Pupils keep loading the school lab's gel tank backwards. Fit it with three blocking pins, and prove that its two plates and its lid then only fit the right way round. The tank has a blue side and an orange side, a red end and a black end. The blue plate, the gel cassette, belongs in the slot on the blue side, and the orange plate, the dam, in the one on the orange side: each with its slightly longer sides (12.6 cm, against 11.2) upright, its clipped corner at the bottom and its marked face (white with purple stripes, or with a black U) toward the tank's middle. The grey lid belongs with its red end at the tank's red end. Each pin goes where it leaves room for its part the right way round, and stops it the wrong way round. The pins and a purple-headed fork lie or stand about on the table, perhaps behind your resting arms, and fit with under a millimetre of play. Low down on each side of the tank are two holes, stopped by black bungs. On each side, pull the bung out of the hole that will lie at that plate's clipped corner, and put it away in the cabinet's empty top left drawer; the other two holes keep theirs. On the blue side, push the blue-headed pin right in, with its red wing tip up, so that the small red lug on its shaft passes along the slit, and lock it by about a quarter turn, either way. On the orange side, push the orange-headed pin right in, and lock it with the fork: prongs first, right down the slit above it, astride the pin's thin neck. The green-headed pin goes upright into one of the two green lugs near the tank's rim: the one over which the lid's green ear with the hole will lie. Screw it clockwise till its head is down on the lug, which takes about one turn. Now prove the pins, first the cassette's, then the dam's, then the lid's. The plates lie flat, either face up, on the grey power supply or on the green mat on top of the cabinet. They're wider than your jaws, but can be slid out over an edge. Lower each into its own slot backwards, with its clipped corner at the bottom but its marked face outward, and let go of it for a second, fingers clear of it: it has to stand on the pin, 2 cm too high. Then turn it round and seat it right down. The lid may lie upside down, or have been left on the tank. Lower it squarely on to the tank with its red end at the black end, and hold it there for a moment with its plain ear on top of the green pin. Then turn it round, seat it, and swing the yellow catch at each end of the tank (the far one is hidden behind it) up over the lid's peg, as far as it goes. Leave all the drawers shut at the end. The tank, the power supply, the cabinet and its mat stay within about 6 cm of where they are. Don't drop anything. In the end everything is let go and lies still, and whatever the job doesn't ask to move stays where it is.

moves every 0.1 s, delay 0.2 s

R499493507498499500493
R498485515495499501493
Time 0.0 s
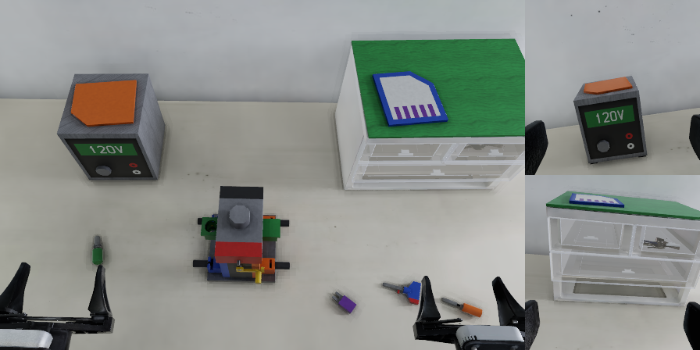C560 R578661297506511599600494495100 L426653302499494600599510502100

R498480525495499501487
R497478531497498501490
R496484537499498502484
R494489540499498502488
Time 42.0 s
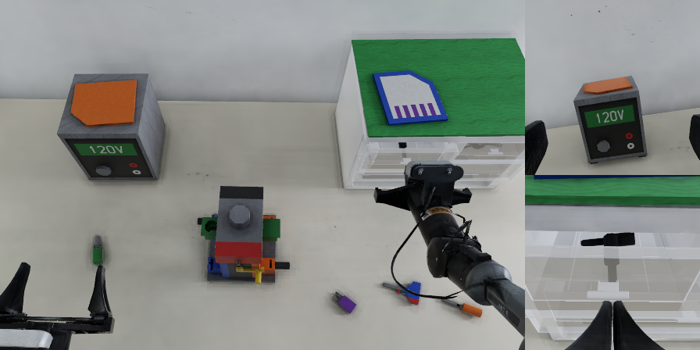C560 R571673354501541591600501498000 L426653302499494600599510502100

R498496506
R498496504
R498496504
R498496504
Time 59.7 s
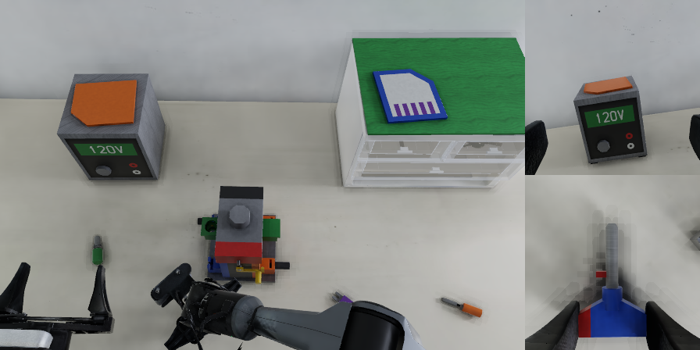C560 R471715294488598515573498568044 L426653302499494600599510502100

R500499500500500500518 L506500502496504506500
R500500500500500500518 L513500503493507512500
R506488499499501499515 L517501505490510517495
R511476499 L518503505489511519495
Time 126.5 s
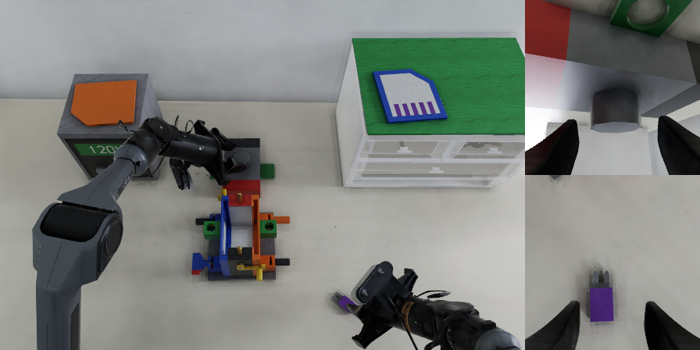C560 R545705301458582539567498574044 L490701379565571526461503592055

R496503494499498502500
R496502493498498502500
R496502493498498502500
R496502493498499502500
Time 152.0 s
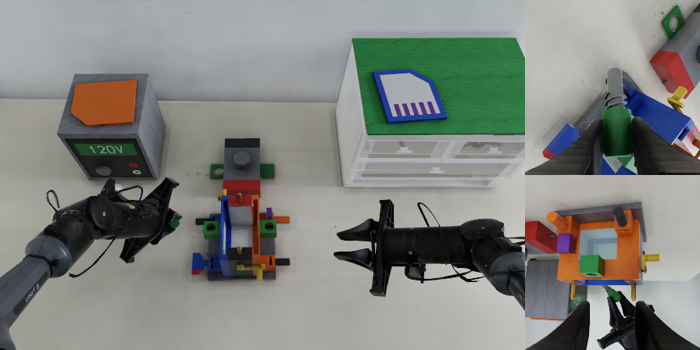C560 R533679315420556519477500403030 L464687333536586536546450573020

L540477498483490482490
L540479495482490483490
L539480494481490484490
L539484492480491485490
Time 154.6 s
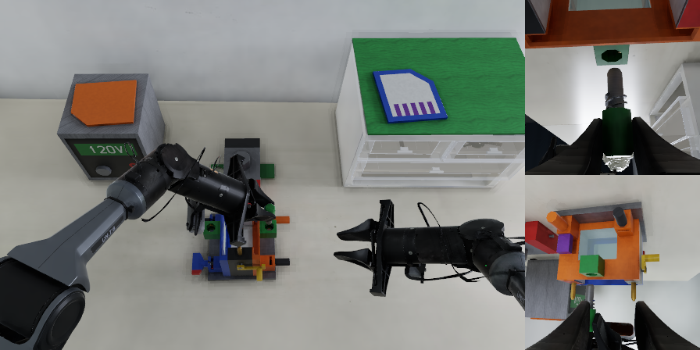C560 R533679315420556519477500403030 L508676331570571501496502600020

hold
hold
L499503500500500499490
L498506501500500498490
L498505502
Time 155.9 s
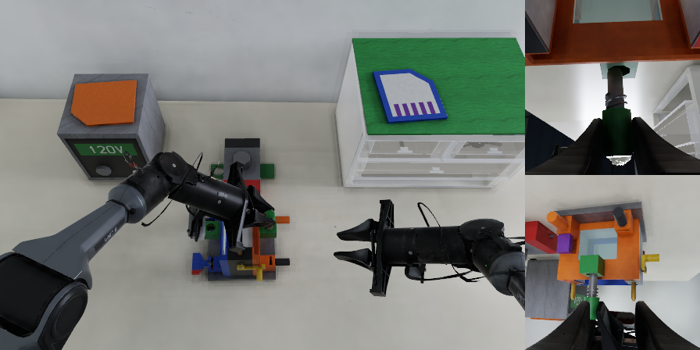C560 R533679315420556519477500403030 L508680330573568500497503600020

L498509502
L498509502
L498509502
L498507502
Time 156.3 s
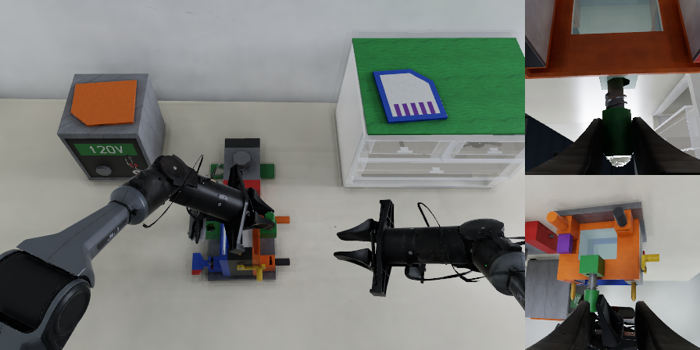C560 R533679315420556519477500403030 L508683330573568500497503600020

L498507501
L498509501
L499508501
L499506500
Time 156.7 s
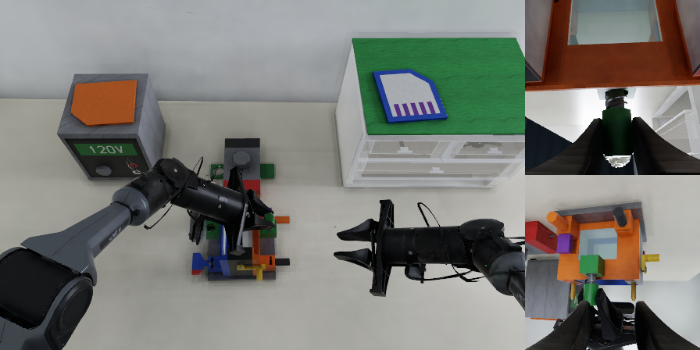C560 R533679315420556519477500403030 L508685331573568501497503600020

L498503500
L498502500
L498502500
L498502500
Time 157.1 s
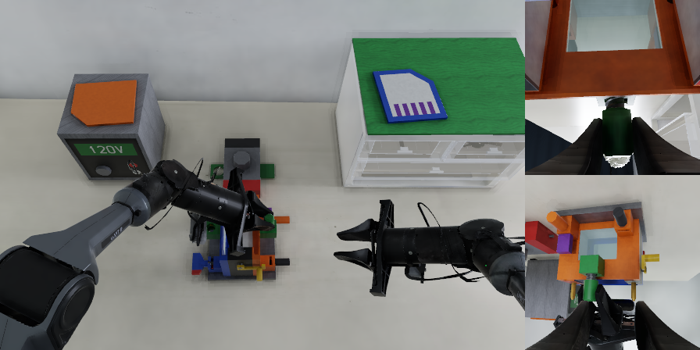C560 R533679315420556519477500403030 L508686331573568501497503600020

L498502500
L498502500
L499502499
L499502499
L499502500
L499502499
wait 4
L499501500499500501516
L499501500499500501516
L500501500500500501512
L501497501
L502495502
L502495503
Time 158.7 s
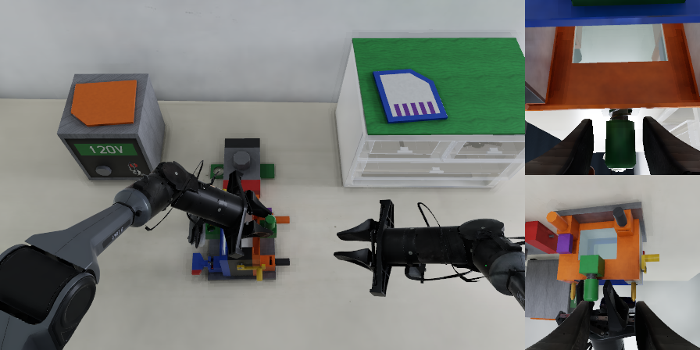C560 R533679315420556519477500403030 L507687330572569499497504600034

L497491502
L492488502
L489485501
L488484499
L488484497
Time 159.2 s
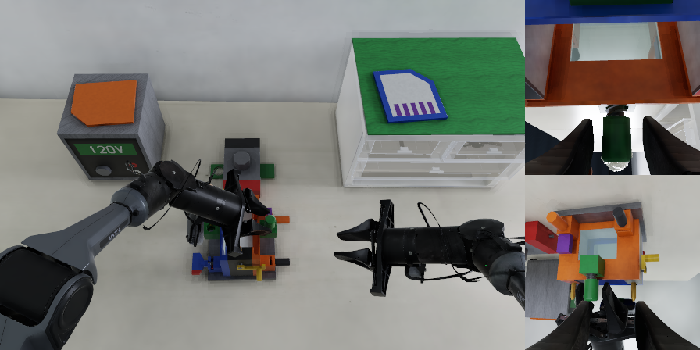C560 R533679314420556519477500403030 L505685331572569501495503600034

L488485496
L491487496500502500500
L494489496500503501500
L497490497501503502500
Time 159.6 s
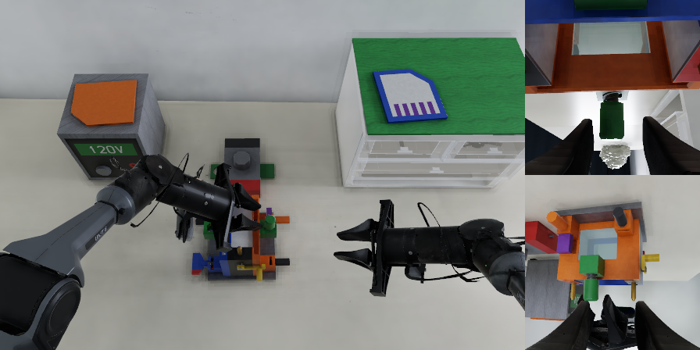C560 R533679314420556519477500403030 L501682331572569501495503600034

L499490498502504503500
L500490499503503503500
L501490499503503504500
L502491498503504504500
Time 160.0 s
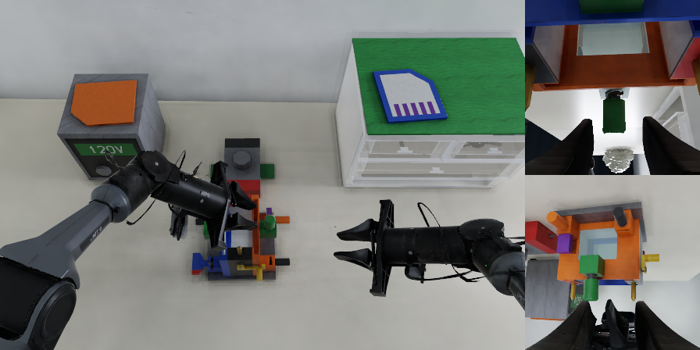C560 R533679314420556519477500403030 L499680331570572501497502600034

L503491498503504505500
L503492498503505505500
L504492498503504505500
L504493498503504505500
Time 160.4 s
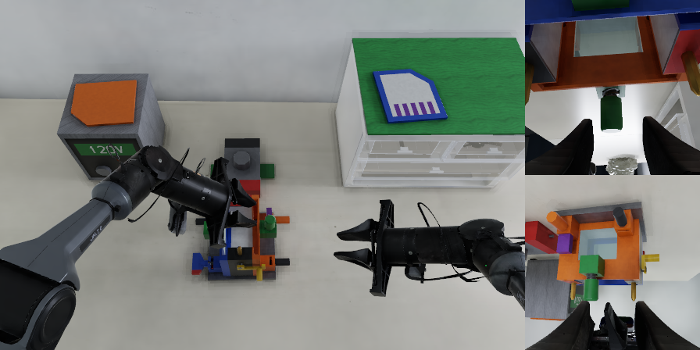C560 R533679314420556519477500403030 L499680332566575501499500600034

L504493498503504505500
L505493498504505506500
L505493498504505506500
L505494498504504506500
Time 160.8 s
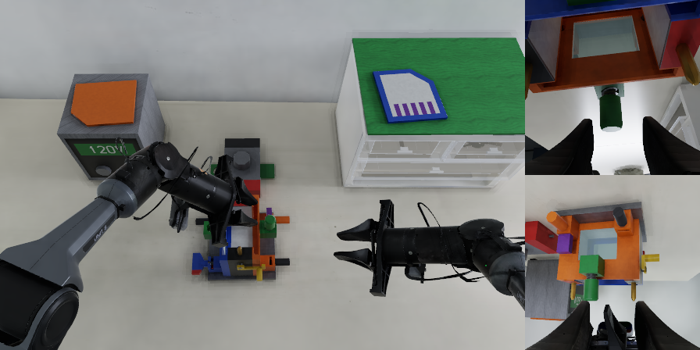C560 R533679314420556519477500403030 L500679332561580501503496600034

L505495498503504506500
L505495499503504506505
L505495499504504506505
L505497498503504507500
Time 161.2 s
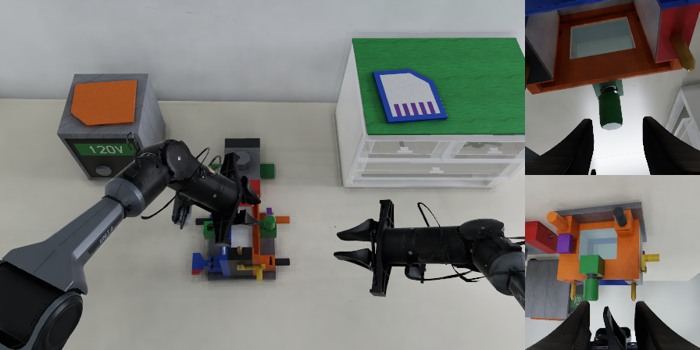C560 R533679314420556519477500403030 L501678332555583503507492599036

L504498498503504507500
L505498499503504507500
L505499499503504507500
L505499499503504507500
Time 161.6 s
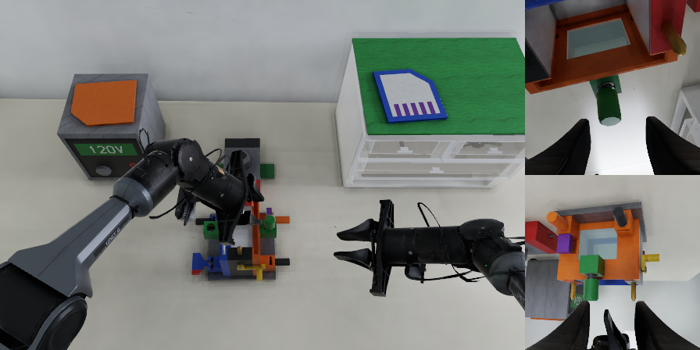C560 R533679314420556519477500403030 L502677332550587504510489599038

L504499499503504507500
L504500499503504507500
L505500499503504507500
L505500498503504507500
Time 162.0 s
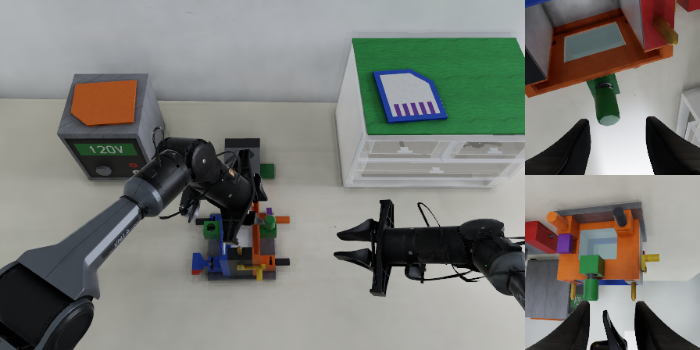C560 R533679314420556519477500403030 L503678332544590506515486598038

L505499498503504507500
L504499499503503507500
L504500499503503507500
L504500499503503507500
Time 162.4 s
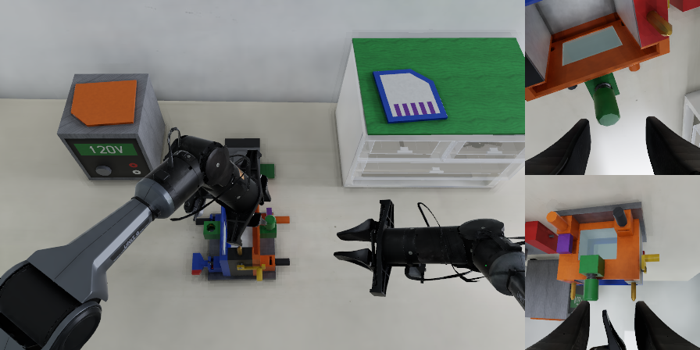C560 R533679314420556519477500403030 L504678332536593508520483597038

L504500499503504508500
L504500499503504508500
L504501499503503507500
L504502499503503507500
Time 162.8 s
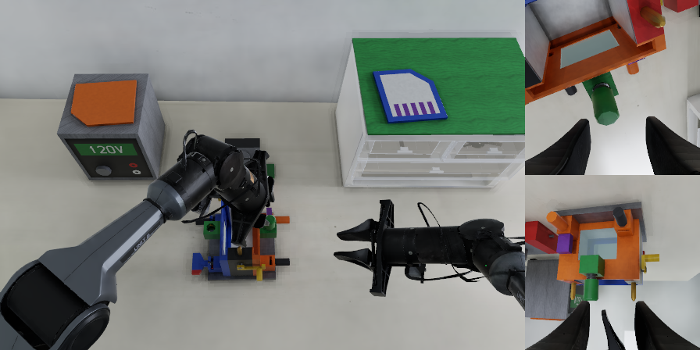C560 R533679314420556519477500403030 L505678331531595510523482596039

L504502499503503507500
L504502499502503507500
L503502499502503507500
L503503499502502506500
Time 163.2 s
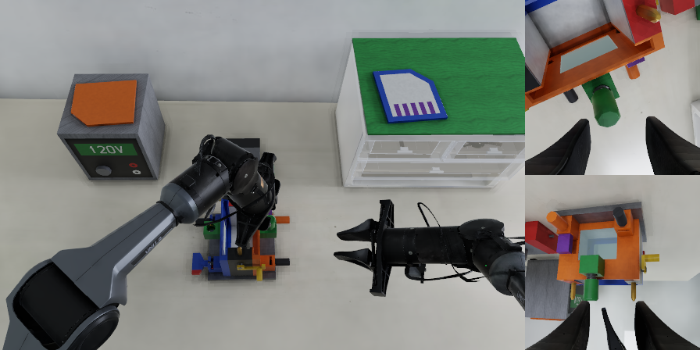C560 R533679314420556519477500403030 L506679331523596513528480594039

L503504499502502506500
L503505499501502506500
L502507499500502506500
L501505499500502504500
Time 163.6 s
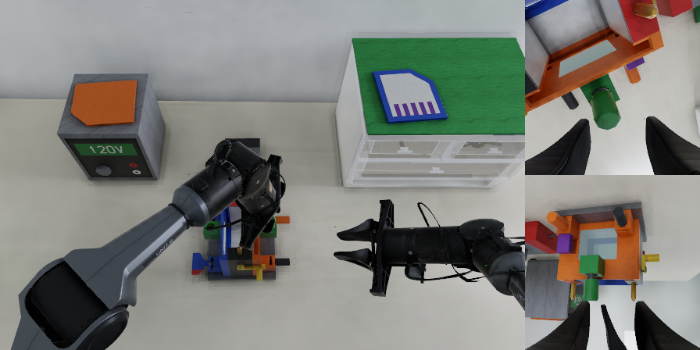C560 R533679314420556519477500403030 L507681331518597515531480593039

L501502499500501503500
hold
hold
hold
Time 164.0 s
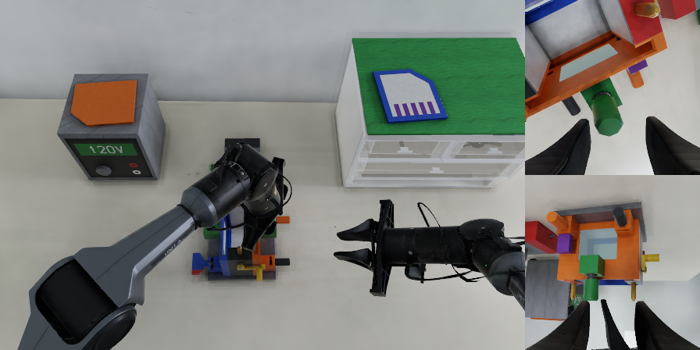C560 R533679314420556519477500403030 L507683331515598514532482593039

hold
hold
hold
hold
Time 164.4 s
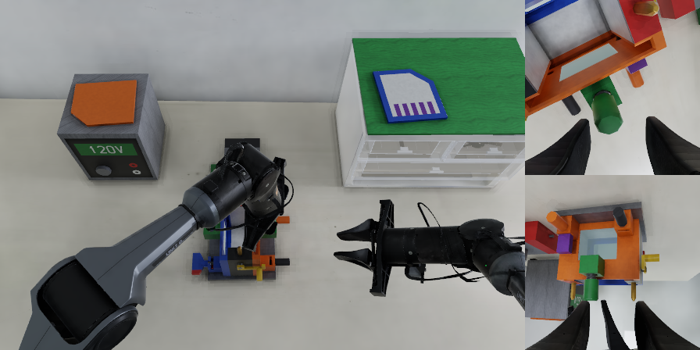C560 R533679314420556519477500403030 L507683331514598514532482593039

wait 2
L498503500
L497506501499500501500
L497508501
L496511500498500502500
L496512500497500502500
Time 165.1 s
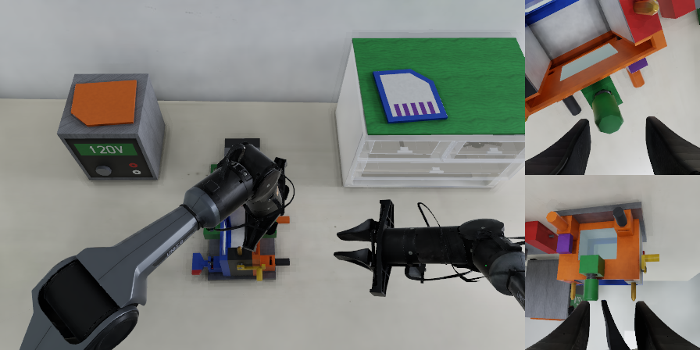C560 R533679314420556519477500403030 L507683331514598514533482593039

L495512499497500503500
L495509499
L497505500
L497502500
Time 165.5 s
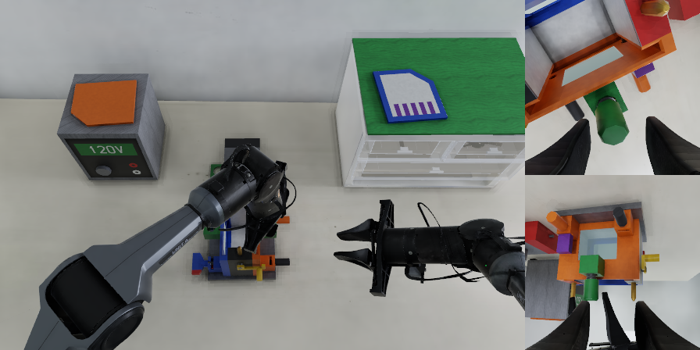C560 R533679314420556519477500403030 L506686331512599512533485593039

L497502500
L497501501
L497501501
L498501500
L498501500
L498501500500500500495
L499501500500500500495
L499501500500500500494
L500500500500500500494
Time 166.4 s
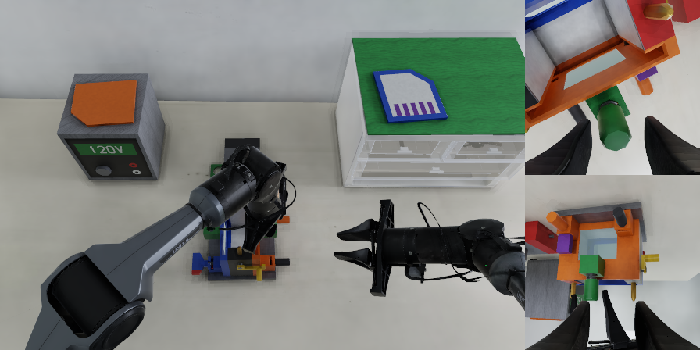C560 R533679314420556519477500403030 L506687331511599511533486593035

L500500500500500500494
L500500500500500500494
L500500500500500500494
L500500500500500500494
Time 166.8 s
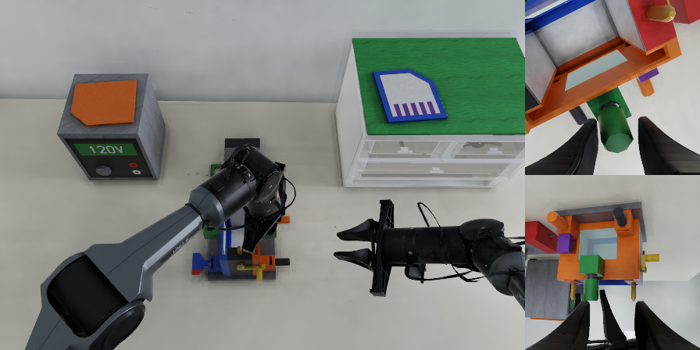C560 R533679314420556519477500403030 L506687331511599511533486593026

L500500500500500500494
L500500500500500500495
L500500500500500500495
L500500500500500500507
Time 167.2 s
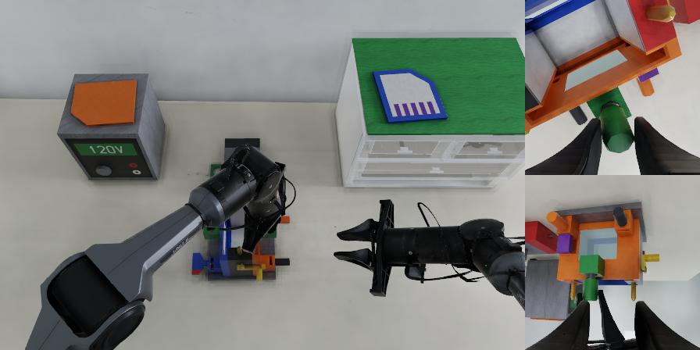C560 R533679314420556519477500403030 L506687331511599511533486593023

hold
hold
hold
L500500500503522503500
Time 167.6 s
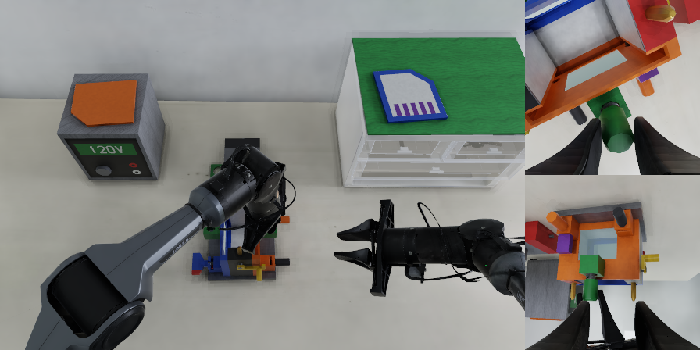C560 R533679314420556519477500403030 L506687331511599511533486593023

L500501500506544506500
L500501500508560509500
L500501499509566510500
L500501499509568510500
L500502499509568511500
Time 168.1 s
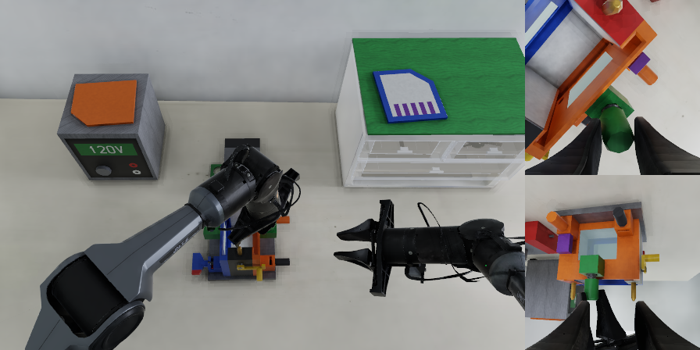C560 R533679314420556519477500403030 L505687330510599512578485560023

L500501499509568511500
L499502499509568511500
L499502499509568511500
L499502499509568511500
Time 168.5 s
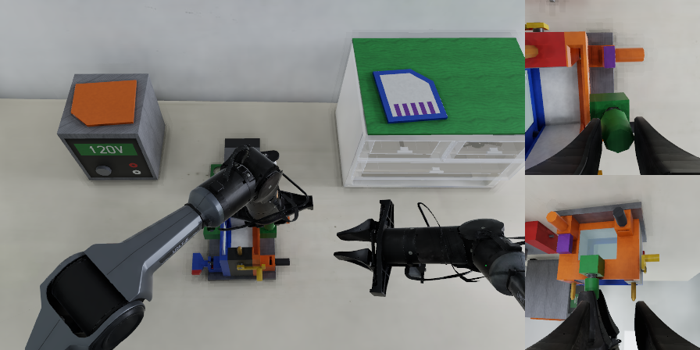C560 R533679314420556519477500403030 L503688329510599513599491487022

L499502499509567511500
L498502499509567511500
L499503499509567511500
L498503499509567511500
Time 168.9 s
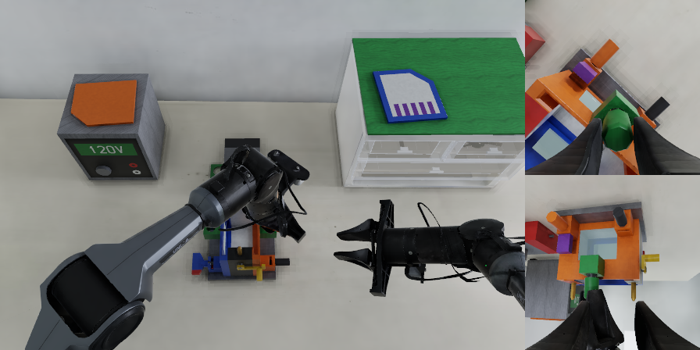C560 R533679314420556519477500403030 L502688330511598515569503428022

L497503500509568512500
L497502500509568512500
L497502500509569512500
L497502501509568511500
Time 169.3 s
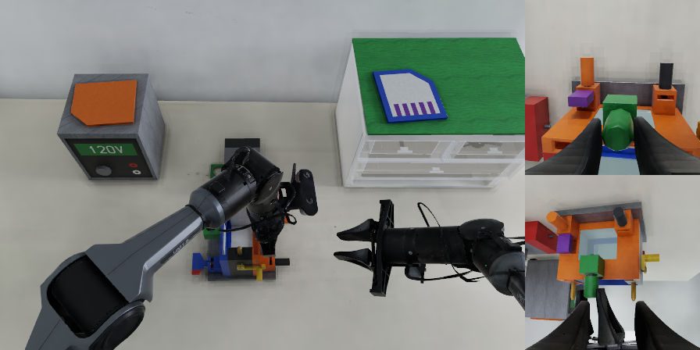C560 R533679314420556519477500403030 L502688332513598514489516402022

L497502501509568511500
L498503501509568511500
L498502501506546508500
L498502501503524504500
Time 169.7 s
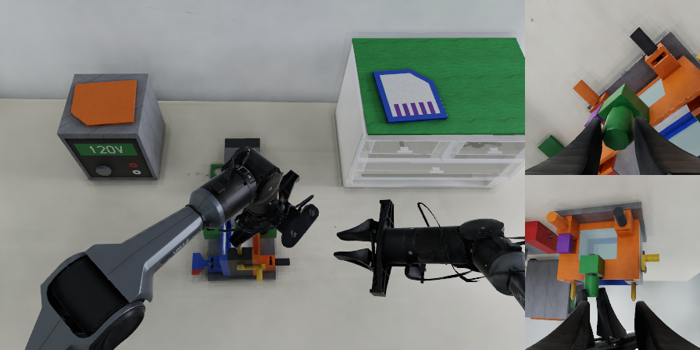C560 R533679314420556519477500403030 L503688333514598513429519433022

L498501502501506501500
L499501502
L498501502
L498501501
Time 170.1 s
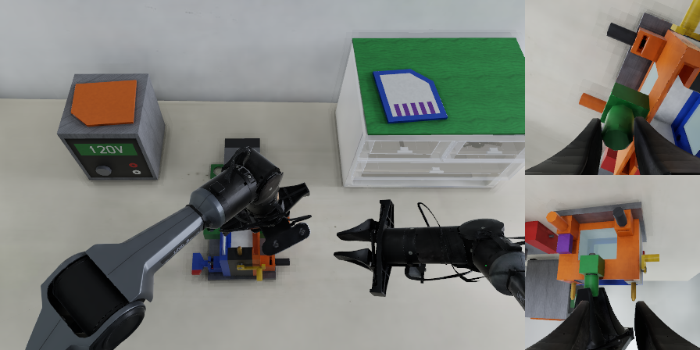C560 R533679314420556519477500403030 L503688333514598513411518458022

L499501501
L499501502
L499501501
L499501501
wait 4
L499501501500500500514
L499501501500500500513
L501500500500501500506
L505498497
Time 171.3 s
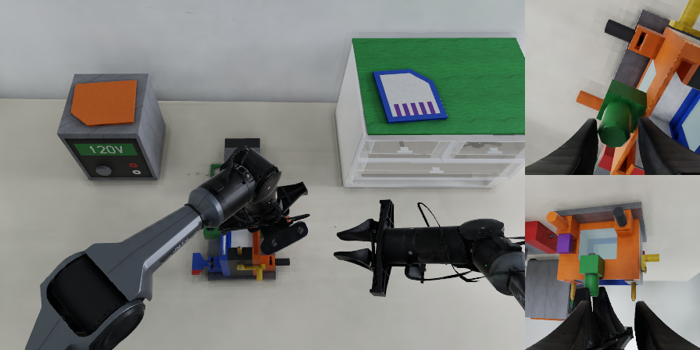C560 R533679314420556519477500403030 L502688334513598513411517457031

L506498497498480496500
L505498497495458493500
L504498498493442491500
L503498498492436490500
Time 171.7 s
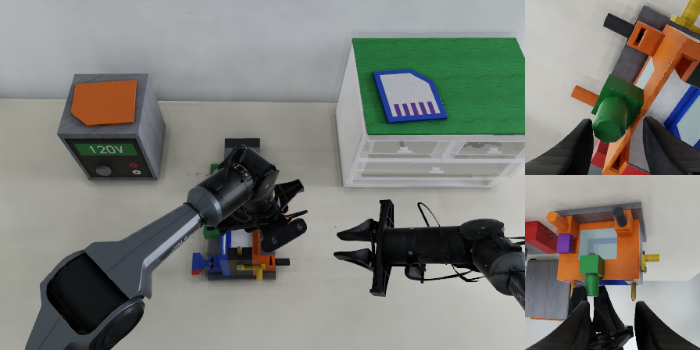C560 R533679314420556519477500403030 L501689334513598513421518441035

L503498499491435489500
L503498498491434489500
L502498499491434489500
L502498499491433489500
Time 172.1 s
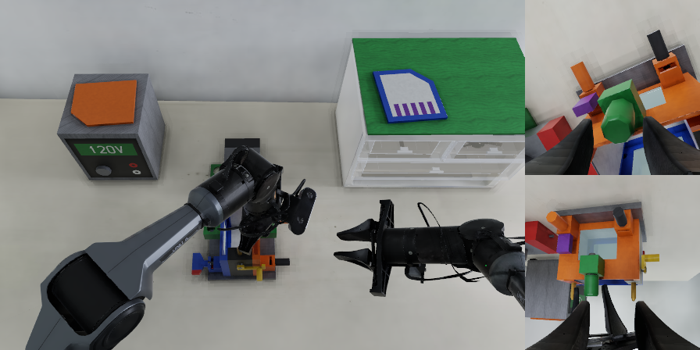C560 R533679314420556519477500403030 L500689333512598514483516403035

L502498499491434489500
L502498499491434489500
L502498498491434489500
L502498498491434489500
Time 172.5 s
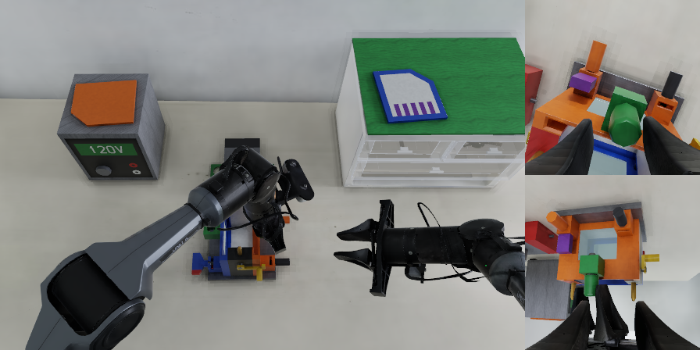C560 R533679314420556519477500403030 L500689331510598514556506417035

L502498499491434489500
L502498499491434489500
L502497499492434489500
L503497499492433489500
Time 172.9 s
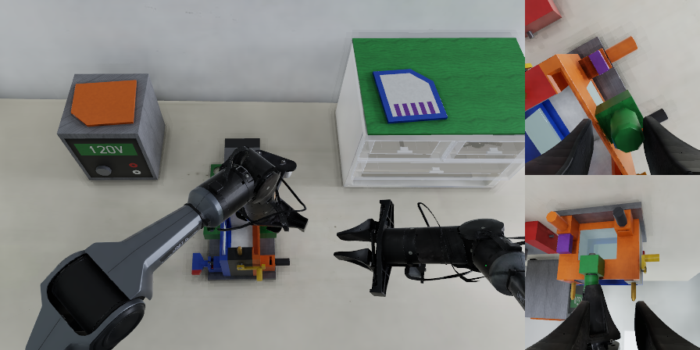C560 R533679314420556519477500403030 L502690330509599513597494478035

L503497499494455492500
L503497498497477495500
L503497498499494498495
L503497499500498499495
